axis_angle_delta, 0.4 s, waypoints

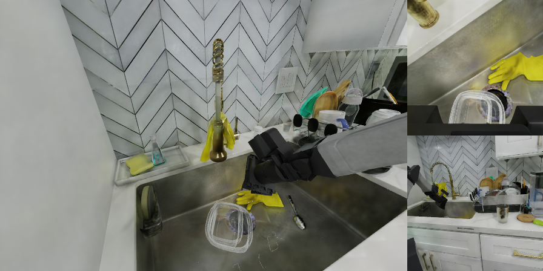R 351 451 219, 61 35 -71, 17 -93 -32, 30. Camera -33 471 600, 86 27 -44, 28 -96 -5

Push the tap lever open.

position: 4.9 -4.8 6.0; rotation: -0.15 -0.80 0.58 29.3; gripper: 3.0
